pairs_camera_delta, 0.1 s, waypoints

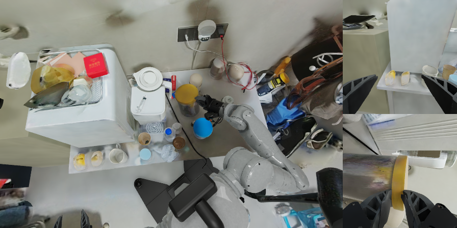R 139 -80 931, -70 -35 62, -38 -54 -75, 20. L -386 399 678, -25 -79 57, 97 -23 10, 79. Camera 1033, 0 -35 -94

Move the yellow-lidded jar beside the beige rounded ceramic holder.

R: position x=-2 y=-3 z=-10 rotation rx=-0.9 ry=+1.5 rz=-0.6 grip=-20
